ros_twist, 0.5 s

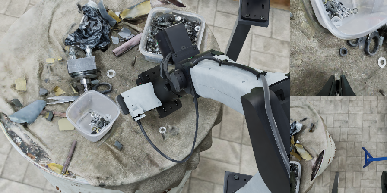R 278 -354 322, 49 0 -87, -1 -100 -1, 98. L 252 90 50, 58 1 -81, 58 -71 40, 7. Camera 177 428 792, 8 -43 -90, -98 -18 0

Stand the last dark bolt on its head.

right_twist: {linear: {x: 0.000, y: 0.000, z: 0.000}, angular: {x: 0.00, y: 0.00, z: 0.00}}
right_gripper: {position: 0.098}
left_twist: {linear: {x: 0.009, y: -0.048, z: -0.006}, angular: {x: 0.56, y: -0.19, z: -0.35}}
left_gripper: {position: 0.002}
